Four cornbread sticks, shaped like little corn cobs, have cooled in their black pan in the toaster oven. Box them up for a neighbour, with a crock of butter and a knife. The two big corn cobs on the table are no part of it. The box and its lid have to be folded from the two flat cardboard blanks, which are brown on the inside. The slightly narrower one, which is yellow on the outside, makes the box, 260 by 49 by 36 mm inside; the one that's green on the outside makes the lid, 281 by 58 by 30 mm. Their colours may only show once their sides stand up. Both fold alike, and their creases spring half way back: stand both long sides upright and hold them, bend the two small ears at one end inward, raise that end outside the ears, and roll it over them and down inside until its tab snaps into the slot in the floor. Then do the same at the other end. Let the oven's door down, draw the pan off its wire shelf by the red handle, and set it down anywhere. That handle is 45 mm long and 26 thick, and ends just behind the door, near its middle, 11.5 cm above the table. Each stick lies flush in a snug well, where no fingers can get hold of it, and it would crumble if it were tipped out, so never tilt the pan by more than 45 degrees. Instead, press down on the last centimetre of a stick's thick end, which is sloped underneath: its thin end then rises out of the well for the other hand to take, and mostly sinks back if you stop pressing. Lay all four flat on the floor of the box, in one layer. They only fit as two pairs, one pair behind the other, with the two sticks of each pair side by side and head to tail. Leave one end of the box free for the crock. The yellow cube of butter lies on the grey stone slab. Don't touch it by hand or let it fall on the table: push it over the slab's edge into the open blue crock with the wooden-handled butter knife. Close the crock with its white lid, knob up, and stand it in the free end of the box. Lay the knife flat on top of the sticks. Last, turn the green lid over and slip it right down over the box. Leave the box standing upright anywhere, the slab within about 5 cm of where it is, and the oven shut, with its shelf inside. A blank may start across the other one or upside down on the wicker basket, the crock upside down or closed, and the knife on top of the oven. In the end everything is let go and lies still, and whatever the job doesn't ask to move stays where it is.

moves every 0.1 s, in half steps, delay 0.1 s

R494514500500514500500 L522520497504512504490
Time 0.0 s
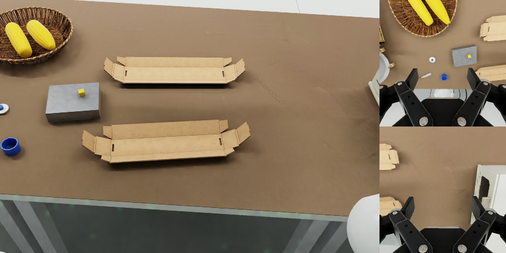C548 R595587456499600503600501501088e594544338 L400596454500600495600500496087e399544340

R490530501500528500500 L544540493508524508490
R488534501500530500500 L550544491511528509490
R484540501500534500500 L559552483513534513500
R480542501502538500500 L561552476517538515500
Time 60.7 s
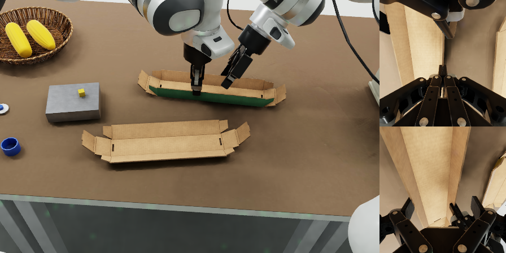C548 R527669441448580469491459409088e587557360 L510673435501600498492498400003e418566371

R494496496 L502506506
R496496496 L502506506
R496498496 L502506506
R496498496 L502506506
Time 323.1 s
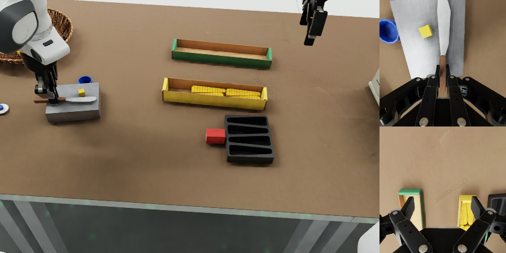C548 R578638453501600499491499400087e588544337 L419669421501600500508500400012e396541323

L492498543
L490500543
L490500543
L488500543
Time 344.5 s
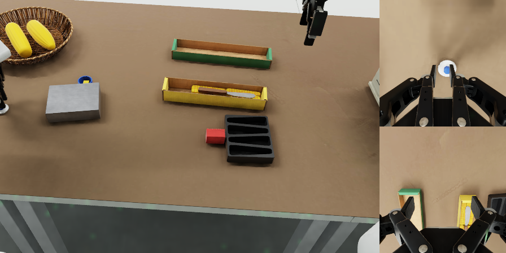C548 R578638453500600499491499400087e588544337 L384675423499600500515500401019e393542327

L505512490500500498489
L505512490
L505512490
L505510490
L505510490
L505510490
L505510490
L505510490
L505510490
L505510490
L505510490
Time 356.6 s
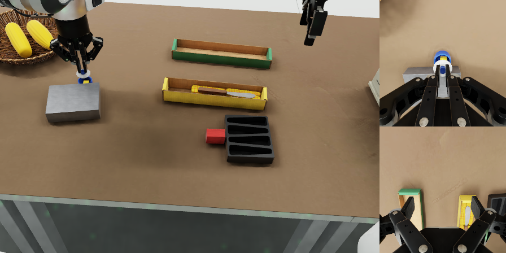C548 R578638453500600499491499400087e588544337 L434665445501600499599499512012e407546342

L504496506500492502490
L504498506502494502490
L504498506502494502490
L504494506502494502490
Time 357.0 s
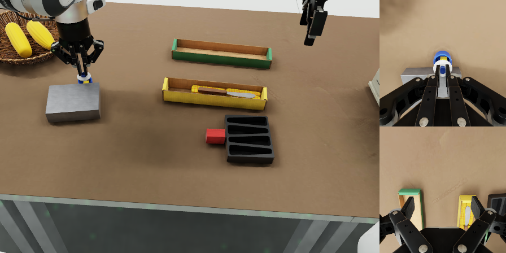C548 R578638453500600499491499400087e588544337 L434667445500600499599500513012e408546343

L502490506502494500490
L502484506504494500490
L502482506504494500490
L500480506504494500490
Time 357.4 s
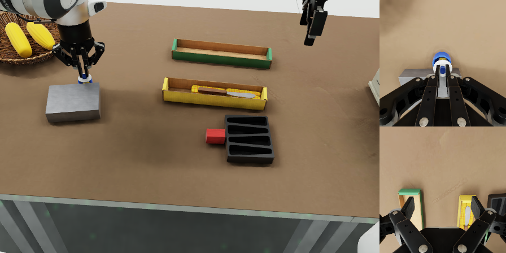C548 R578638453500600499491499400087e588544337 L434668445500600498599500513012e408547344

L500482504
L500482504
L500482504
L500482502
L500482502
L500482502
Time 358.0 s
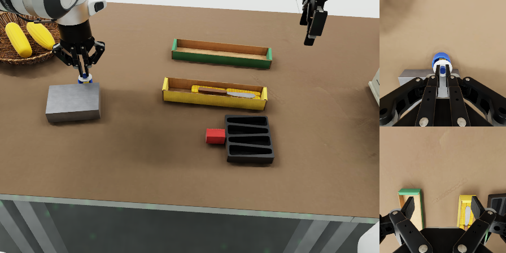C548 R578638453500600499491499400087e588544337 L434668445501600499599500514012e408547344

L500482502
L500482502
L500486502
L498490502
L498496502
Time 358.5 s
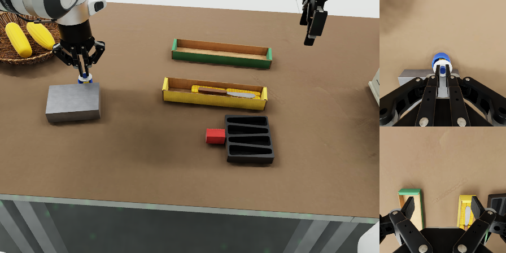C548 R578638453500600499491499400087e588544337 L434668445501600499599500515012e408547344

L498500502
L498504500
L498508500
L498508500
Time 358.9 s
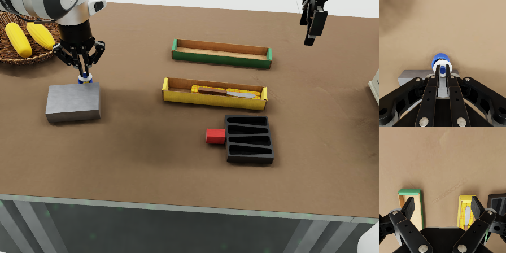C548 R578638453501600499491499400087e588544337 L434668446501600500599499515012e408547344

L498504500
hold
hold
hold
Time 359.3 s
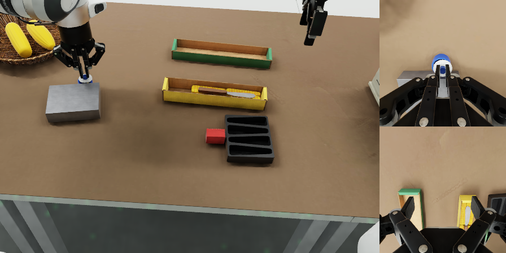C548 R578638453501600499491499400087e588544337 L434669446501600500599499515012e408547345

hold
hold
hold
L496498500
L496500500
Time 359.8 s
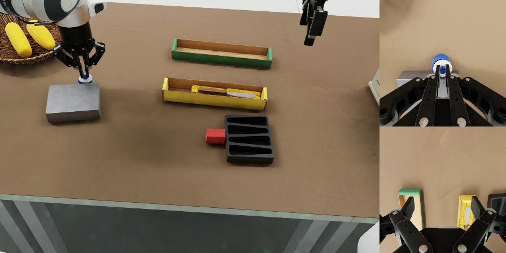C548 R578638453501600499491499400087e588544337 L434669446501600500599499516012e408547345

L496500500
L496500500
L496502498
L496504498
L496506500
L496508500
L496508500
L496508500
L496510502
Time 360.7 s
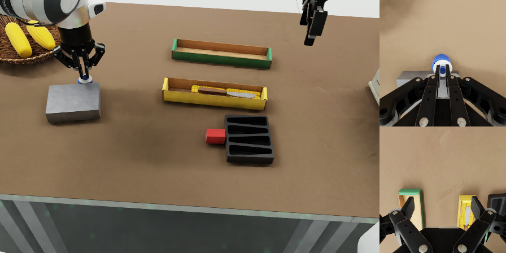C548 R578638453501600499491499400087e588544337 L434670446501600500599499516012e408547345

L496510502
L498510502
L498508502
L498506502
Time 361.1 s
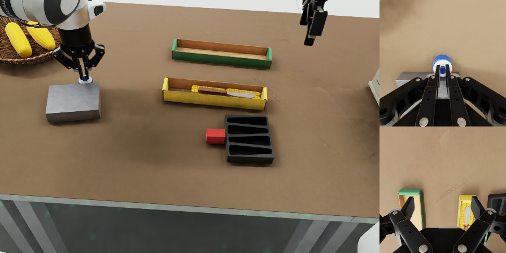C548 R578638453501600499491499400087e588544337 L434671446501600500599499516012e408547345

L498506502
L498506502
L498506502
L498506502
L498506502
L498506502
L498506502
L498506502
L498506500
L498506500
L500506500
L500506500
L500504500498502502514
L500504500498502502506
L500502500498502502525
L500498502500502502517
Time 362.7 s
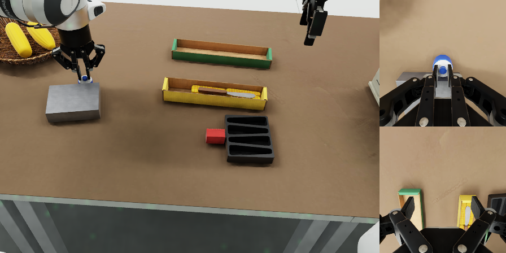C548 R578638453501600499491499400087e588544337 L433672445500600500599500516020e408547345

L502490502500502500536
L502488502500502500523
L502492502500502500518
L502496502500502500506
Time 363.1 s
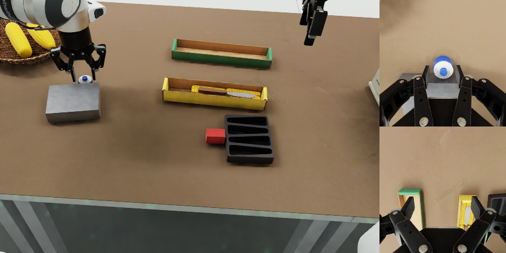C548 R578638453501600499491499400087e588544337 L433673445500600499599500516053e409547346

L504494502
L504496502
L506496502
L506492502
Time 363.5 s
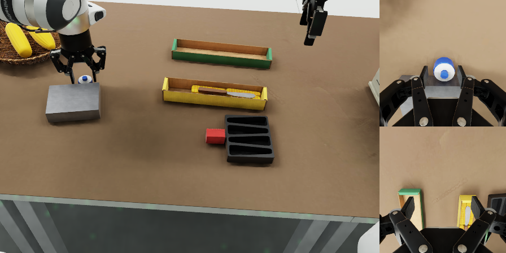C548 R578638453501600499491499400087e588544337 L433675445500600499599501517055e409548347

L506494502
L506496502
L506494502
L506490500
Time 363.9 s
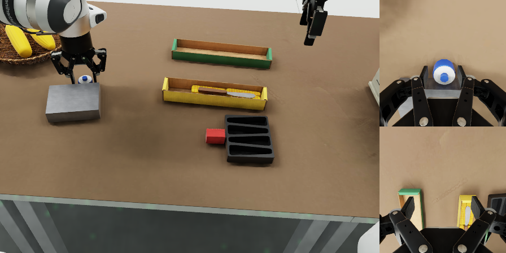C548 R578638453501600499491499400087e588544337 L433677446499600499599501517055e410549348

L506486500
L506482500
L506480500
L506480500
L506480500
L504480500
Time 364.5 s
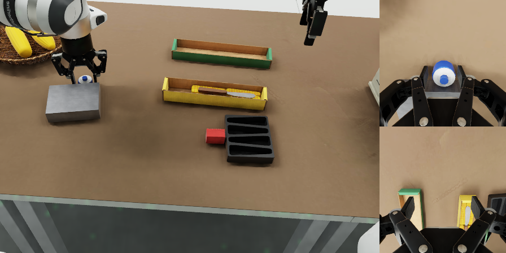C548 R578638453501600499491499400087e588544337 L433678446499600499599501516055e410549349

L504484498
L502488496
L500494494
L500500492
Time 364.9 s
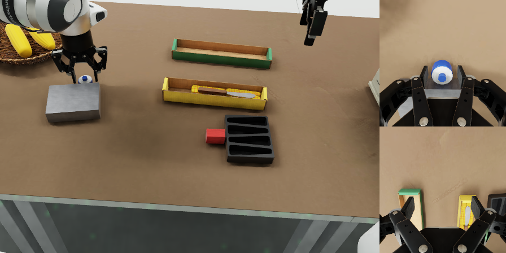C548 R578638453501600499491499400087e588544337 L434675447500600501599500515055e410548348

L500502492
L499502490
L499502490
L499502490
L499502490
L497502490
L498502492
L498502492
L498502492
L498502492
L498502492
L498502492
L498502494
L500502496
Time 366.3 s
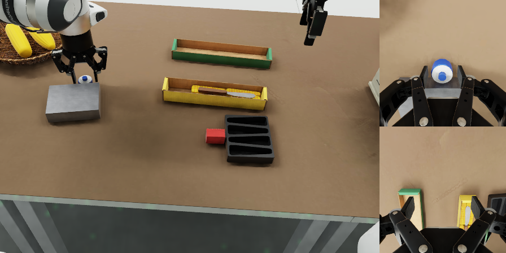C548 R578638453501600499491499400087e588544337 L434675446500600500599500515055e410548348

hold
hold
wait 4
L500500500500500500460
L500500500500500500460
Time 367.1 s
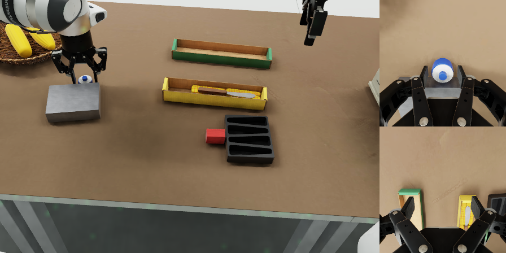C548 R578638453501600499491499400087e588544337 L434676446500600499599500516055e410548348

L500498500500500500460
L500500500500500500461
L500500500500500500462
L500500500500500500462
